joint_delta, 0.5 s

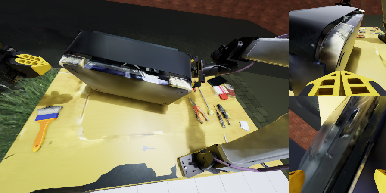R joints -23 108 84 -68 -61 43, 374 -403 183, 33 81 -48, -78 -5 -62, 84. L joints -14 118 83 15 77 20, 429 128 232, -4 -100 -7, -100 4 0, 0. Camera 134 -117 454, 47 -22 -86, -24 -96 12

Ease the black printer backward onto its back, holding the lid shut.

R514555558388489515499 L544486512388509574500
